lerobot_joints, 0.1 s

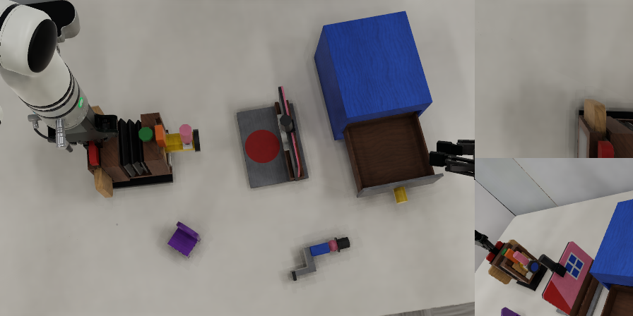R joints 10 80 -96 -44 125 83 -66, 332 -277 170, 36 80 -48, 51 -60 -62, 30. L joints -70 -94 121 39 -69 -86 -27, 429 189 137, 0 0 -100, -2 -100 0, 10. Camera 168 24 921, 26 -4 -97, -14 -99 0
{"right_j1.pos": 10.3, "right_j2.pos": 80.0, "right_j3.pos": -96.1, "right_j4.pos": -44.1, "right_j5.pos": 124.9, "right_j6.pos": 83.3, "right_j7.pos": -66.2, "right_grip.pos": 50, "left_j1.pos": -70.2, "left_j2.pos": -93.5, "left_j3.pos": 121.0, "left_j4.pos": 39.5, "left_j5.pos": -69.0, "left_j6.pos": -85.7, "left_j7.pos": -27.0, "left_grip.pos": 16}

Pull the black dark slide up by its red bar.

{"right_j1.pos": 10.3, "right_j2.pos": 80.0, "right_j3.pos": -96.1, "right_j4.pos": -44.1, "right_j5.pos": 124.9, "right_j6.pos": 83.3, "right_j7.pos": -66.2, "right_grip.pos": 51, "left_j1.pos": -70.3, "left_j2.pos": -93.6, "left_j3.pos": 121.0, "left_j4.pos": 39.1, "left_j5.pos": -69.0, "left_j6.pos": -85.7, "left_j7.pos": -26.7, "left_grip.pos": 0}
